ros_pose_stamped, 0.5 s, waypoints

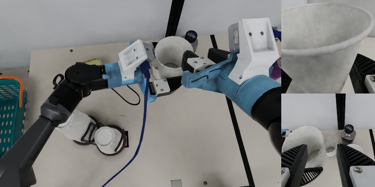R 361 -189 353, 78 17 -60, 8 -98 -17, 44. L 389 -152 259, 17 -96 -23, -98 -17 1, 72. Camera 166 -40 720, 32 -3 -95, -11 -99 -1
right_pose: {position: {x: 0.3606, y: -0.1887, z: 0.3529}, orientation: {x: -0.896, y: 0.001, z: -0.435, w: 0.096}}
right_gripper: {position: 0.0444}
left_pose: {position: {x: 0.3895, y: -0.1518, z: 0.2590}, orientation: {x: 0.603, y: -0.502, z: 0.473, w: 0.401}}
left_gripper: {position: 0.0721}

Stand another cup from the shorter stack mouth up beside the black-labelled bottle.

right_pose: {position: {x: 0.4000, y: -0.1769, z: 0.3184}, orientation: {x: -0.923, y: -0.008, z: -0.372, w: 0.096}}
right_gripper: {position: 0.0437}
left_gripper: {position: 0.0616}
